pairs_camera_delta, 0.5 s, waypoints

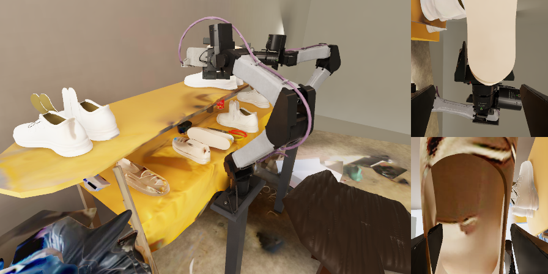R 119 -348 979, -99 -9 9, -6 93 36, 69. L 73 -295 861, -5 -34 94, 4 -94 -34, 87. Camera 615, 0 -88 -47

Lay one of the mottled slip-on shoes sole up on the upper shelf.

R: position x=-5 y=+11 z=+6 rotation rx=-0.1 ry=+1.0 rz=-0.6 grip=-40 | L: position x=+0 y=+0 z=+0
